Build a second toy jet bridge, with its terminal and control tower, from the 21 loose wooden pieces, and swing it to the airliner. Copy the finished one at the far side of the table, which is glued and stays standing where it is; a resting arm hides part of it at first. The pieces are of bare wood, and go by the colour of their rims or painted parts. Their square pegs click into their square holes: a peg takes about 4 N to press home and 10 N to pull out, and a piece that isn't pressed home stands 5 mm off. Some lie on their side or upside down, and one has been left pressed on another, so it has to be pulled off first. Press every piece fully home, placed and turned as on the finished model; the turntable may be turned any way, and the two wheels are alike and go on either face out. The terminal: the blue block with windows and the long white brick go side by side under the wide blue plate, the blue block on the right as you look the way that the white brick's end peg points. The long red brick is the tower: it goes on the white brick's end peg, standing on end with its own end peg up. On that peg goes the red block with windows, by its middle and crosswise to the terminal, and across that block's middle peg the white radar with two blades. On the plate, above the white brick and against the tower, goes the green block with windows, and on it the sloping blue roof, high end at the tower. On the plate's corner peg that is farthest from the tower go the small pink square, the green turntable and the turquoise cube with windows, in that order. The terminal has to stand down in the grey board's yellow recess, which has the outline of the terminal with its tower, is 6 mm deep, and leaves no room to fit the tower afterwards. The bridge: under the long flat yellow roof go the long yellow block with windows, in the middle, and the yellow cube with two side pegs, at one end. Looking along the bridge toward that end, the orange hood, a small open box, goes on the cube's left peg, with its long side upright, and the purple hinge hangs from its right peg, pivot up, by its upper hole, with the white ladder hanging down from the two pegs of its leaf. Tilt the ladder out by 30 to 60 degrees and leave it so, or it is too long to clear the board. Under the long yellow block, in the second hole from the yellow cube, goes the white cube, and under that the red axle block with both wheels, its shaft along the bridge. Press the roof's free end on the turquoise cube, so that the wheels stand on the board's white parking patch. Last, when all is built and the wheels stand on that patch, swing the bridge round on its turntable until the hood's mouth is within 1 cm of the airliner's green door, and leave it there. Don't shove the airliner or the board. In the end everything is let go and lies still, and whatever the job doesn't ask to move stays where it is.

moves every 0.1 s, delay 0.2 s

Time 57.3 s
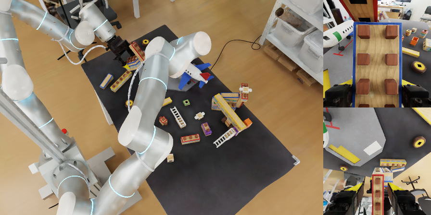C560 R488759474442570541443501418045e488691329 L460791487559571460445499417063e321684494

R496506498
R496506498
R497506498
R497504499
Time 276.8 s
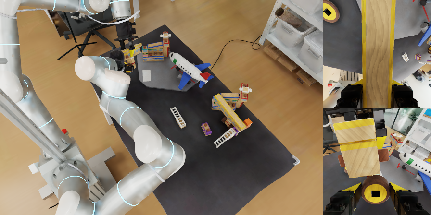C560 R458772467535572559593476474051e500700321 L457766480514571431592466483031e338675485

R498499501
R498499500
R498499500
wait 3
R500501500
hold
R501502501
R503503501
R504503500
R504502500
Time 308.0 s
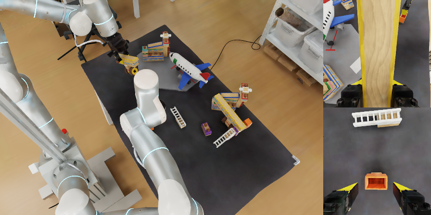C560 R485801400500600501535501406066e517712278 L451778482528594481430507429031e317673482

R499534495
R498521497
R498512497
R499505499500500500460
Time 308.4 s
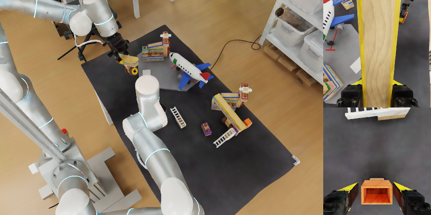C560 R486812400500600500535500406066e518716279 L451778482528594481430507429031e317673482

R500502500500501500460
R499502500500500500460
R499502500500500500460
R499502500500500500460
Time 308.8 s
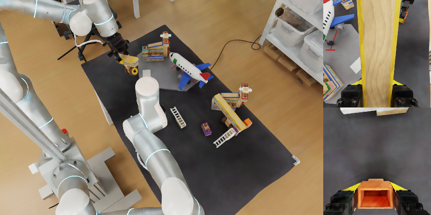C560 R486813400500600501534501406052e519716279 L451778482528594481430507429031e317673482

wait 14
R499483499 L502502494494493502490
R499465499 L504503487489486504490
R493446515507496507490 L506506481485481507490
R485438529514492514490 L507507476482478509490
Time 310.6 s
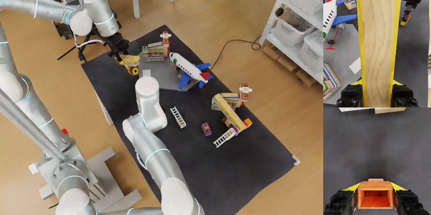C560 R485809398499600498534499406052e518716278 L452778480529593477438499421031e319673482

R480441536520491520490 L508508475481477510490
R477446538522490522490 L507509474481477511490
R475450537523490523490e508527490 L506509474481478513490
R473451538524490523490e509532497 L506509474481479514490
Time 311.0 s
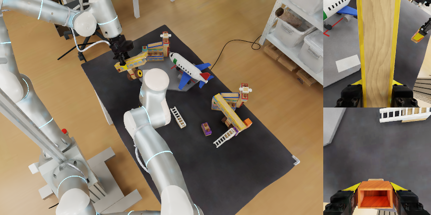C560 R476787411473594520545531416052e519718274 L455779470527588461472469409031e324674483

R474452536524491521490 L508508475481479515490
R472454536525492521490 L507509474481480516490
R474482528515496513490 L507509474482481517490
R476510519503499505490 L507509474482481518490
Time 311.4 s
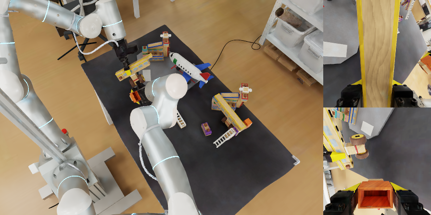C560 R465768426444570544541570441052e522729274 L458781461525580446511442419031e331675485

R483515509 L507508473482482519490
R491507503 L507509473482483520490
L506508478486487516490
R500498501 L504507484490492512490
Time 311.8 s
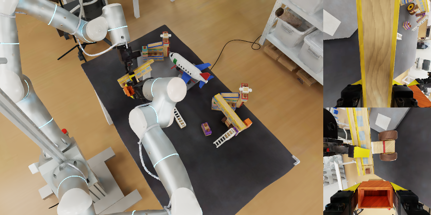C560 R459771430440566545538573443052e523736278 L461783452522571434545432442031e337676486

R500498501 L502503491495496506490
R500498501 L501502497
hold
hold
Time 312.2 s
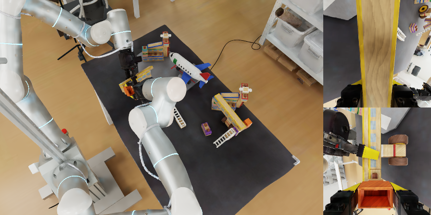C560 R458771430440566545539573444052e523736278 L462785447520566428560434456031e342678487

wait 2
R505502507
R510504514500499501490
R506506512
R500506507
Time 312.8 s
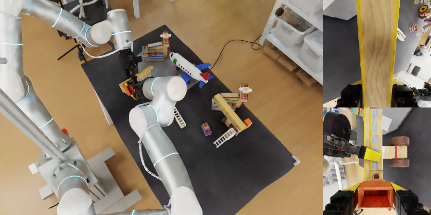C560 R460771432440566545539573444052e523737279 L462785446520566428560433456031e342678487

R497504501
R498503500
R499502500
R499502500
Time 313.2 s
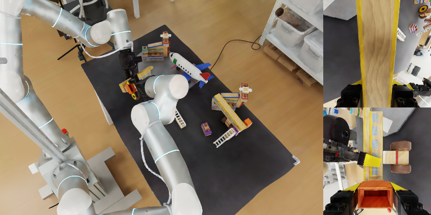C560 R461772435439566545539573444052e524738282 L462785446520566428560433456031e342678487

R498502499
R498502499
R497503499
R498503500
R499502500
R499501501
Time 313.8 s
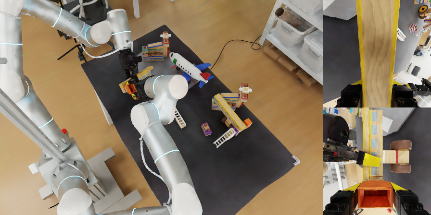C560 R460773435439566544539573444052e524738282 L462785446520566428560433456031e342678487

hold
R499500500
hold
R499500499
hold
R499501498
R499502499
R498502501
R498502501
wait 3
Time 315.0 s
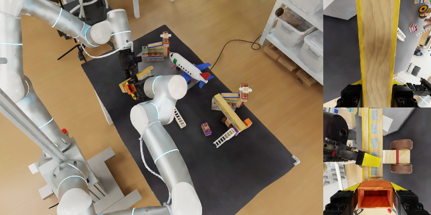C560 R459774435439566544539573444052e524739283 L462785446520566428560433456031e342678487

R498502501
R497504502 L501499500
R496505502500498500490
R495505502500496500490
R495504501499500502490 L501498499
R496503500498505504490 L502498499
R496503498501502500490 L501498498
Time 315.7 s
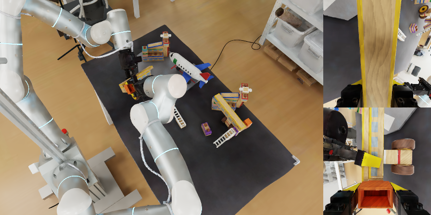C560 R458775436438566544539573444052e524739284 L462785447520566428561434456031e342678487

R496503497503498495490 L501498497
R497503497499498497490 L501498497
R497503497496499501490 L500499497
R499501498497500502490 L500500498
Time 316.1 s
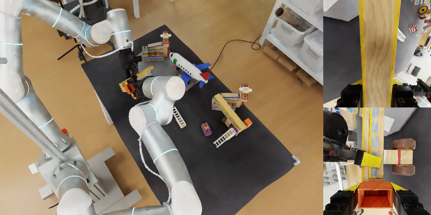C560 R458775436440566546539574445052e524739284 L462785447520566428560434456031e342678487

R502499499500500501490 L500500500
R502499499 L499501500
R503498499 L499502500
R502498499 L498502501
